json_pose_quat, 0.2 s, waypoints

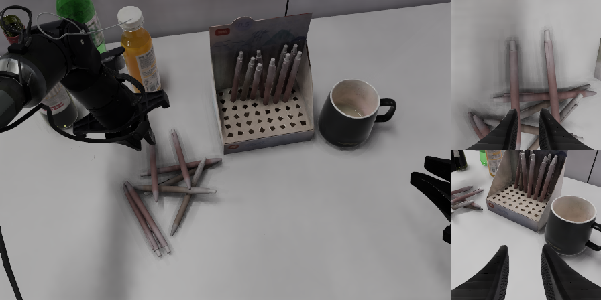R 244 -259 169, 74 57 -36, 61 -79 -1, 25. L 400 117 87, -3 -30 -95, 6 -95 30, 17. Camera 13 38 697, 49 -7 -87, -13 -99 0
{"right": {"position": [0.244, -0.259, 0.169], "rotation": [0.184, -0.781, -0.264, -0.535], "gripper": 0.025}, "left": {"position": [0.400, 0.117, 0.087], "rotation": [0.151, 0.988, 0.029, -0.022], "gripper": 0.017}}

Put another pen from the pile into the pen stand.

{"left": {"position": [0.398, 0.122, 0.080], "rotation": [0.150, 0.987, 0.032, -0.036]}}
